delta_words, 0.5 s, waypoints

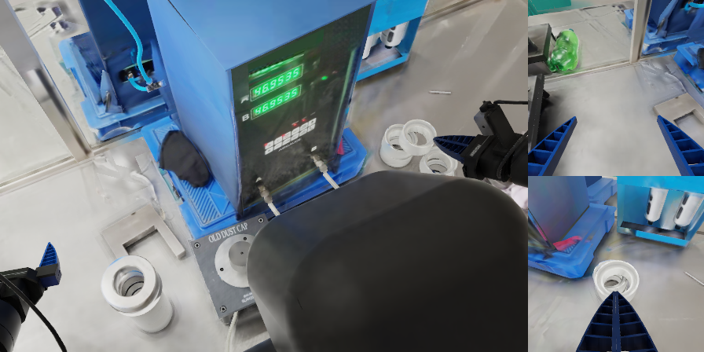R 351 840 533, -62 52 59, 68 -1 73, 0. L -407 784 274, -18 57 80, 98 0 21, 102. Camera 955, 0 88 48, 100 0 0

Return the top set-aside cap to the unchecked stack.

R right 2 down 6 near 3 tipaway 0 open 41 L open 1
